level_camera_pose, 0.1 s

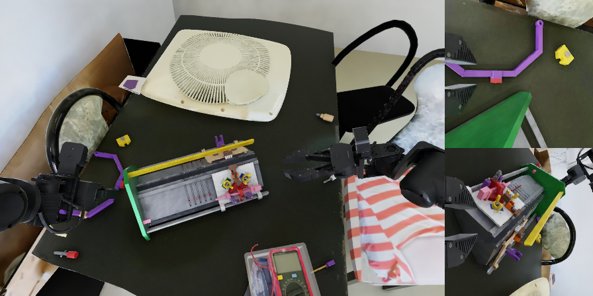R 193 635 381, -90 42 12, 13 0 99, 36. L -340 672 317, -3 90 43, 99 9 -12, 29. Camera 750, 0 82 58, 100 0 0
R548659345410542512513500599036 L415668329497590543599509488029

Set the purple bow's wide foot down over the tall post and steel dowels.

R548659345410542512513500599037 L415670329497590543599509488030
